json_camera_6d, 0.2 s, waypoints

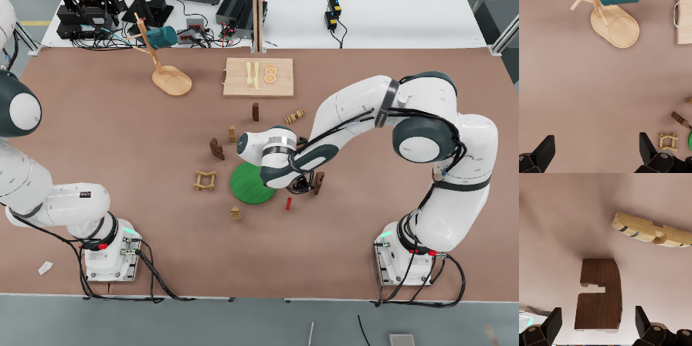R 196 19 1135, 71 31 63, 0 -90 45, 81. L -481 -455 932, -1 48 88, 100 5 -1, 90. Camera 1123, -1 -44 -90
{"right": {"position": [0.196, 0.019, 1.135], "rotation": [-0.705, 0.319, 0.634, -0.004, -0.895, 0.446], "gripper": 0.081}, "left": {"position": [-0.481, -0.455, 0.932], "rotation": [0.053, -0.877, 0.477, 0.998, 0.053, -0.012], "gripper": 0.090}}

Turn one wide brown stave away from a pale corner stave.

{"right": {"position": [0.209, 0.025, 1.147], "rotation": [-0.704, 0.313, 0.637, 0.003, -0.896, 0.444], "gripper": 0.082}, "left": {"position": [-0.481, -0.455, 0.932], "rotation": [0.053, -0.877, 0.477, 0.998, 0.053, -0.012], "gripper": 0.090}}
